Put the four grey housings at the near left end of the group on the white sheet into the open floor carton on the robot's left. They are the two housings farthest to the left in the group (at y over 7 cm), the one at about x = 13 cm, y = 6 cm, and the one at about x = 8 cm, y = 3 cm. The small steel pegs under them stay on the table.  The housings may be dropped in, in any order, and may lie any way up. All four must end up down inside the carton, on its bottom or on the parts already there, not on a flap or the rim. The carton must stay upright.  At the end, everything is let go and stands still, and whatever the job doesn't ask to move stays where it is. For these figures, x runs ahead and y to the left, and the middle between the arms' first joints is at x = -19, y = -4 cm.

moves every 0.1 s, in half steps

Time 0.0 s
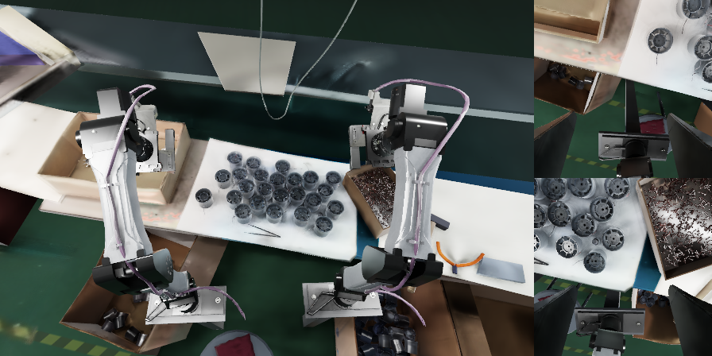C559 R570654355501588548600497504087 L431657351494590543600502510087

L506510504
L510518508
L525542519504500500500
L541556526508500500500
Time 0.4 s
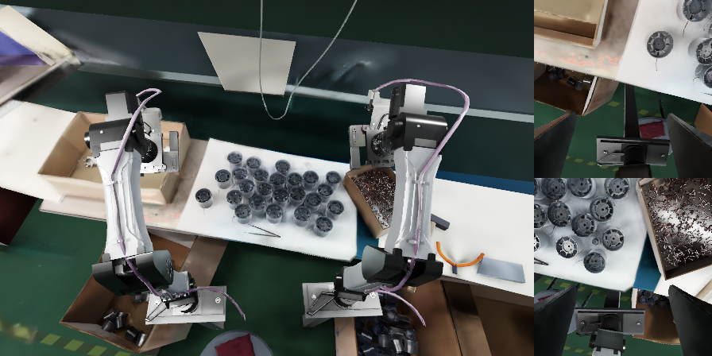C559 R570654355501588548600497504087 L432663354495590543600501509087

L559584527508498500500
L567598531510496500500
L567616531508494500500
L561624529506492500500
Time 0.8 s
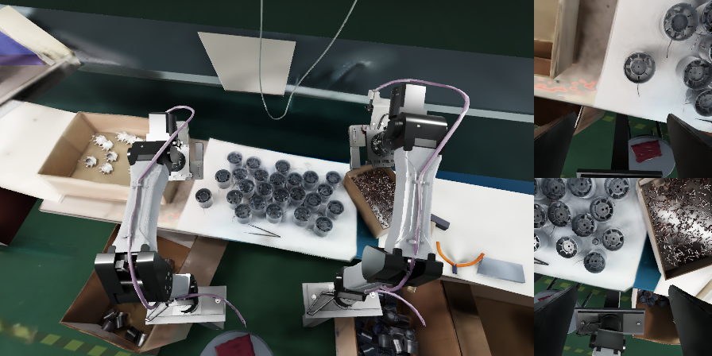C559 R570654355501588548600497504087 L444684361496588547600501507087

L549620520506492500500
L537610514506492500500
L522592507504494500500
L514578503
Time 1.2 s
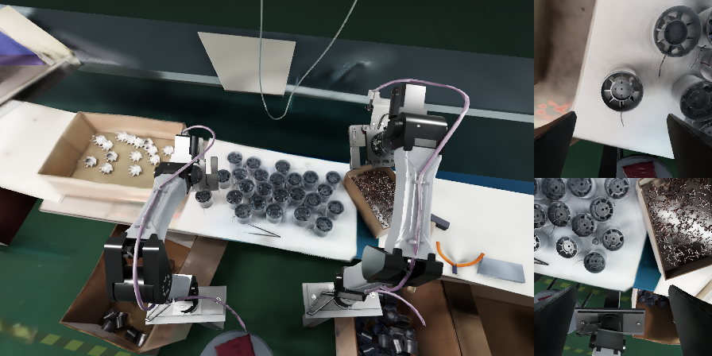C559 R570654355501588548600497504087 L450703364495587550600500509087

L508556502
L504538500
L504516502
L504506504
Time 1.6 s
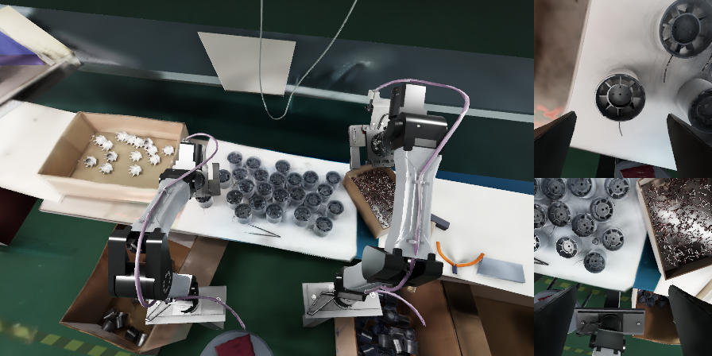C559 R570654355501588548600497504087 L450709363495587549600501510087

L504502506
L504500506
L504500504
L504500504
L504500504
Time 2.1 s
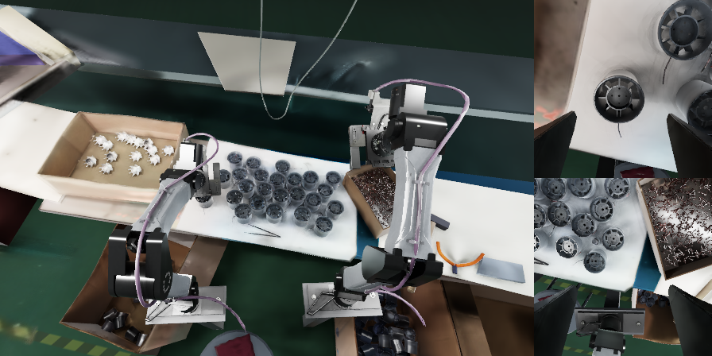C559 R570654355501588548600497504087 L450709364495587549600501510087

hold
hold
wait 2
L498508504500500500495
L496516506498500500495
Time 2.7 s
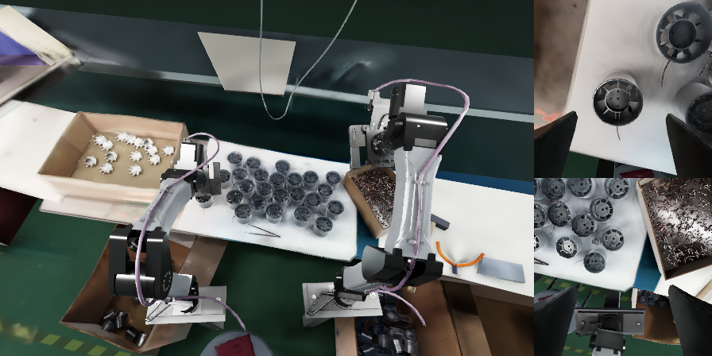C559 R570654355501588548600497504087 L451710365494586550600501510084

L492538504492500500495
L490552504486500501495
L492554500484500501495
L494550498486500501495
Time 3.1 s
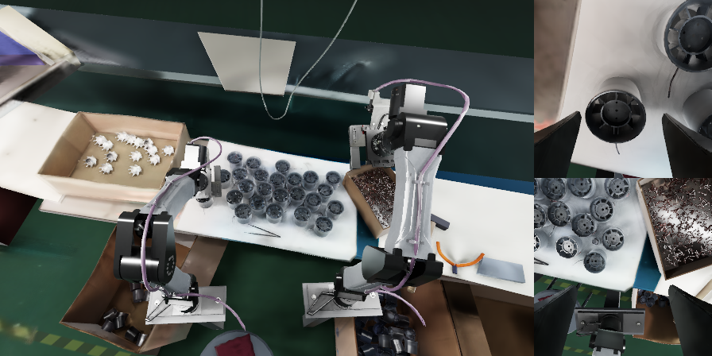C559 R570654355501588548600497504087 L451718365494590544600502510077

L494532500492500500495
L494522498494500500495
L494510498496500498495
L494504500498500498495
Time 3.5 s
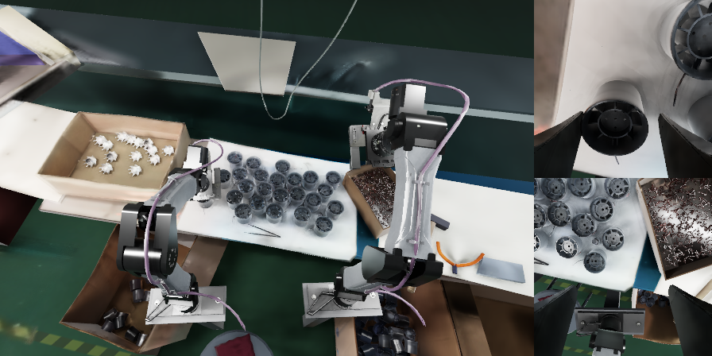C559 R570654355501588547600497504087 L451721365494591541600503510070

L494500500500500498495
L494500500500500498495
L494500500500500498495
L494500500500500498495
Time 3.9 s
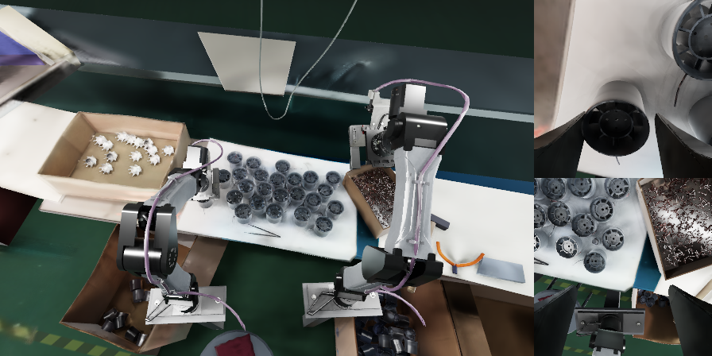C559 R570654355501588547600497504087 L450721365493591541599503510063

L496500500500500500495
L498500500500502500495
L498500500500502500495
L500500500500502500495
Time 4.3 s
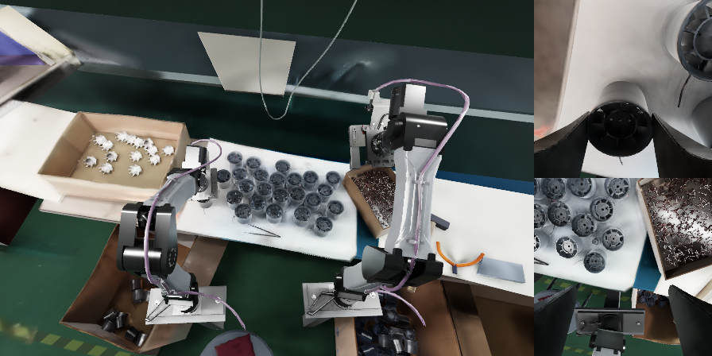C559 R570654355501588547600497504087 L450721365493591541599503510056

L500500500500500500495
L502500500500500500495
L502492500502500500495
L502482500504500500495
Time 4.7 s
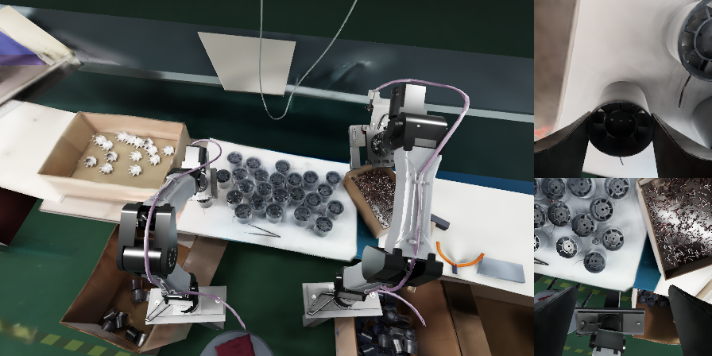C559 R570654355501588547600497504087 L450721365493591541599503510055

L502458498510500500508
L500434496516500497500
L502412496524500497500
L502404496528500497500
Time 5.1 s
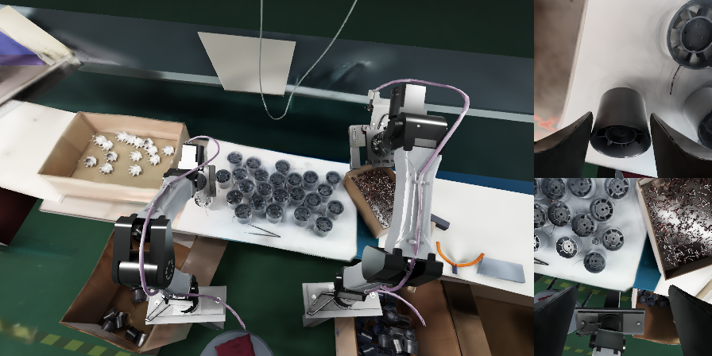C559 R570654355501588547600497504087 L450713365494588548599501510054

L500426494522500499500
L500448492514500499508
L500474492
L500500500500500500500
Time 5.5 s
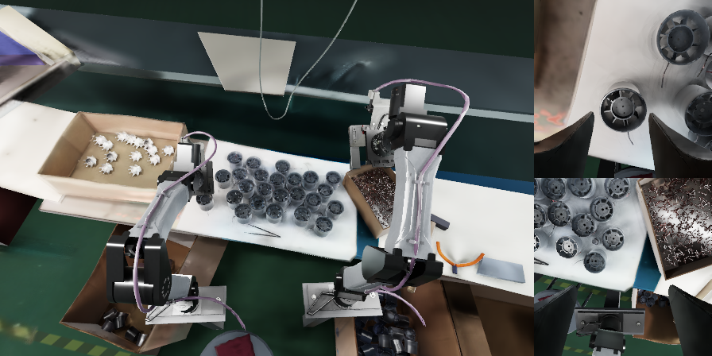C559 R570654355501588547600497504087 L450706365495584554599500510052

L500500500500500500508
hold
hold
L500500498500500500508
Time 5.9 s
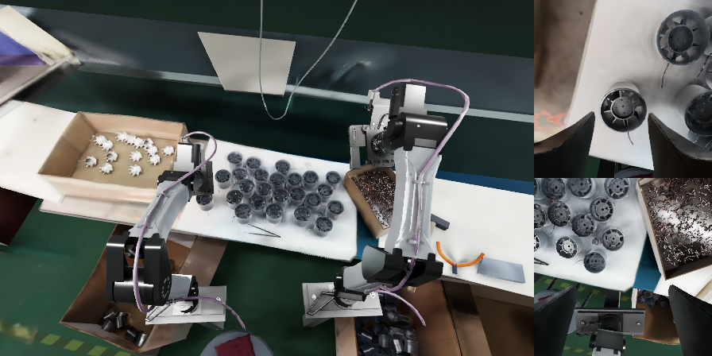C559 R570654355501588547600497504087 L450706365495584554599500510050

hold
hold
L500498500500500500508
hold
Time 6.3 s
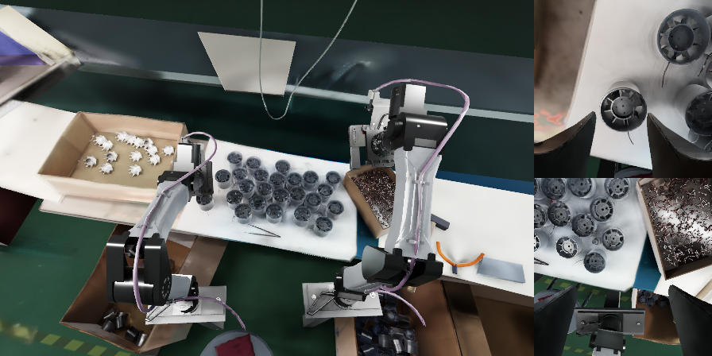C559 R570654355501588547600497504087 L450707365495584554600500510048

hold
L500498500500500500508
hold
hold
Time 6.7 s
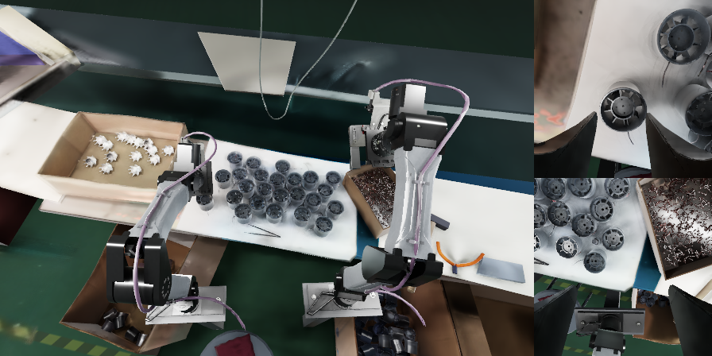C559 R570654355501588547600497504087 L450707365495584554600500510046

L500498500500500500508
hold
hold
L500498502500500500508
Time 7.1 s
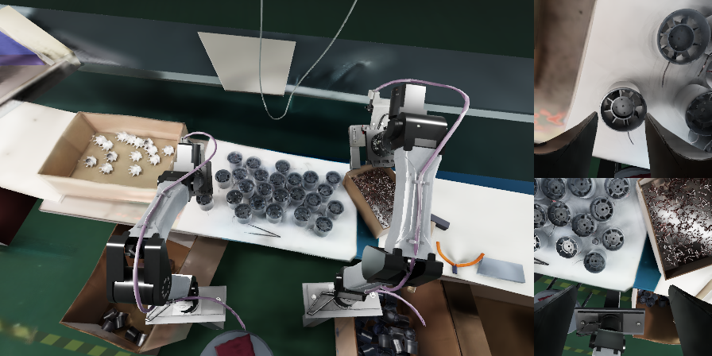C559 R570654355501588547600497504087 L450707365495584554600500510044

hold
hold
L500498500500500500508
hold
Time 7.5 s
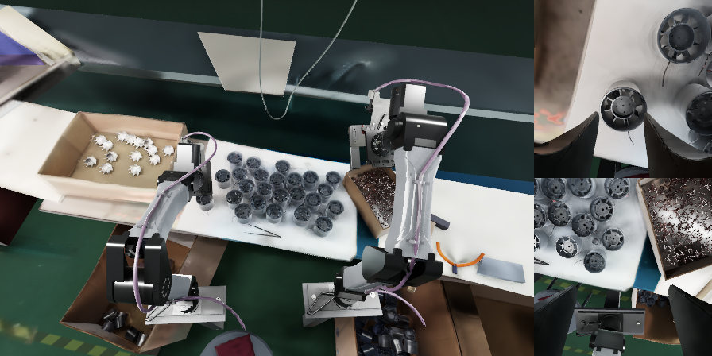C559 R570654355501588547600497504087 L450707364495584553600500510042

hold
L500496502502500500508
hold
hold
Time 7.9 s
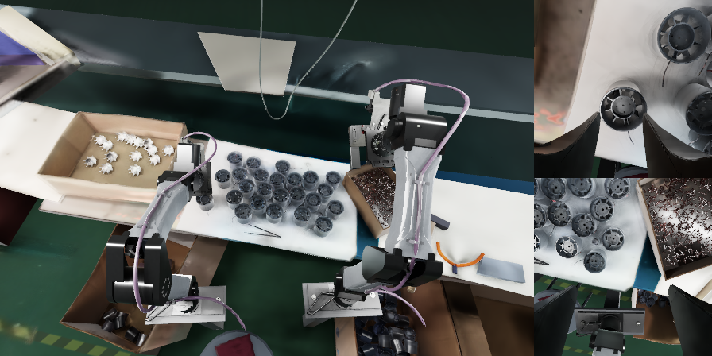C559 R570654355501588547600497504087 L450707364495584553600500510040

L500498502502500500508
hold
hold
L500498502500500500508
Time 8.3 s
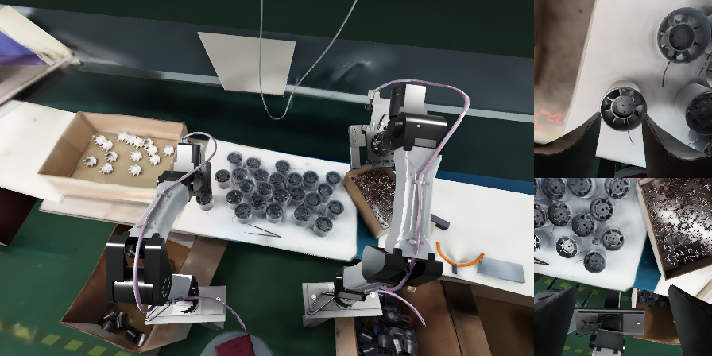C559 R570654355501588547600497504087 L450707364495584553600500510038

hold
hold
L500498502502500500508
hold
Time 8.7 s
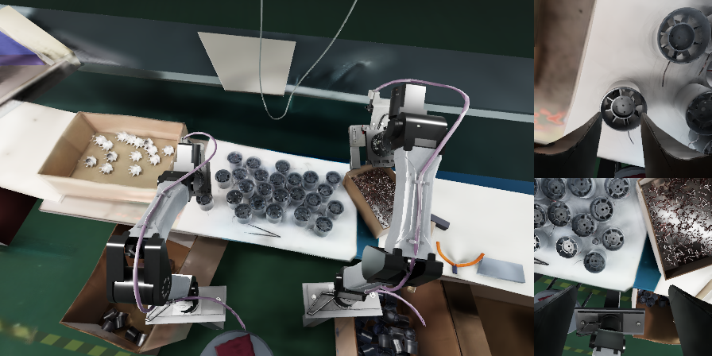C559 R570654355501588547600497504087 L450707364495584553600500510036

hold
L500498502500500500508
hold
hold
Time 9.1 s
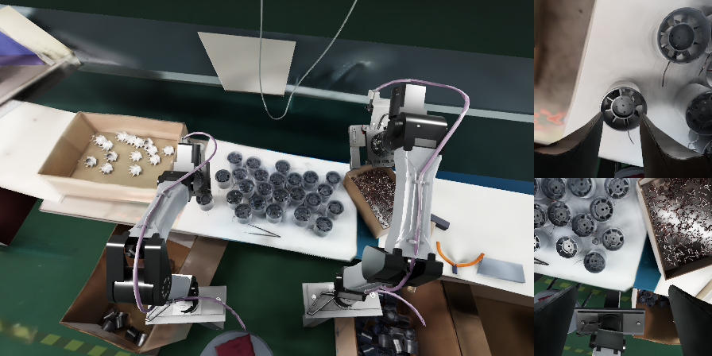C559 R570654355501588547600497504087 L450707364495584553600500510034

L500498502500500500508
hold
hold
L500498502500500500508
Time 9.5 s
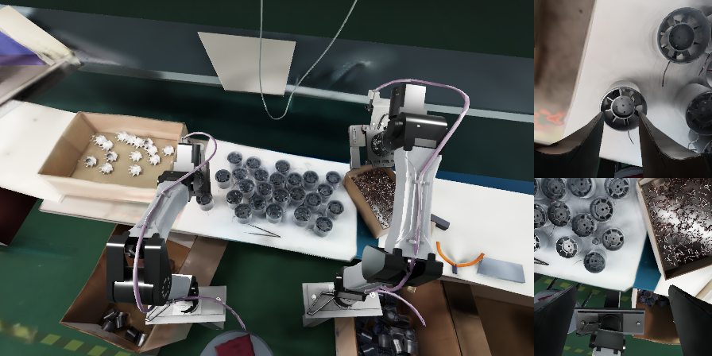C559 R570654355501588547600497504087 L450707364495584553600500510033

hold
hold
L500500500500500500508
hold
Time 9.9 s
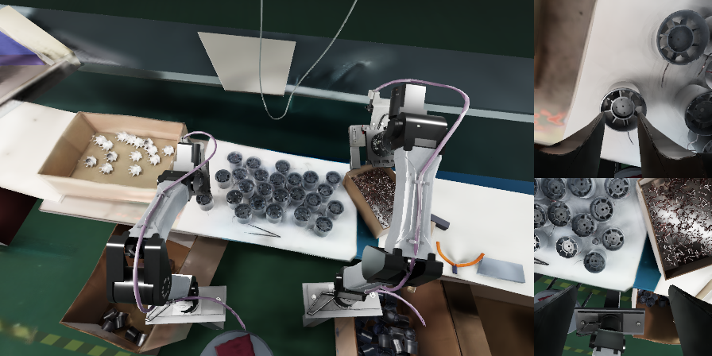C559 R570654355501588547600497504087 L450706365495584554600500510030

hold
L500502498500500500508
hold
hold
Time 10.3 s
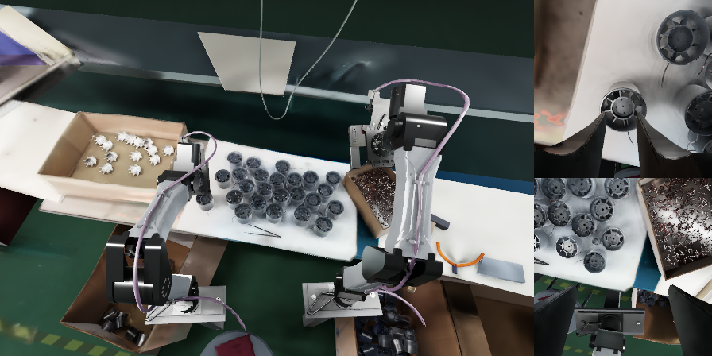C559 R570654355501588547600497504087 L450706365495584554600500510028

L500502498500500500508
hold
hold
L500502498500500500508
